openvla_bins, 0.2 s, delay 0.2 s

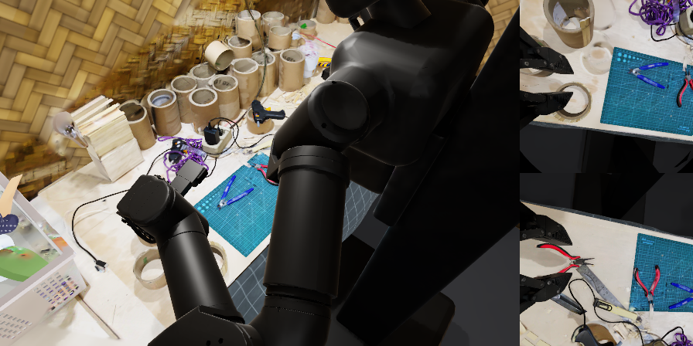R 206 -165 1124, -20 80 56, -83 -45 34, 49. L -168 156 835, 13 43 89, 84 43 -33, 33. Camera 865, 0 -62 -79

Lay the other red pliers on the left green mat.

124 144 141 128 128 128 119 128 128 128 128 128 128 79
